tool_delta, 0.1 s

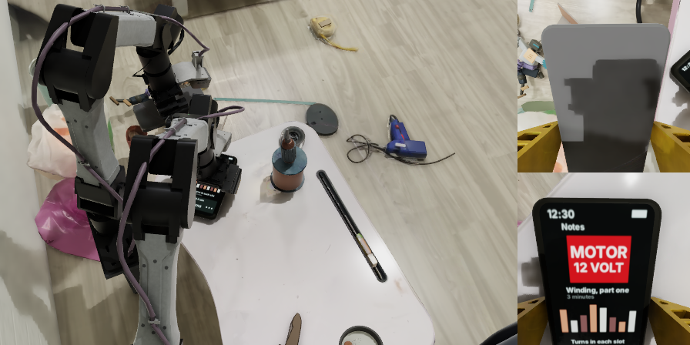R -109 1071 644, 5 99 14, 96 -1 -28, 84. L -195 1000 800, 8 100 3, 42 0 -91, 76. Camera 1346, 0 85 53, 100 0 0

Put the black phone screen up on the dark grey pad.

R504515457495512498459 L500526507500500500459
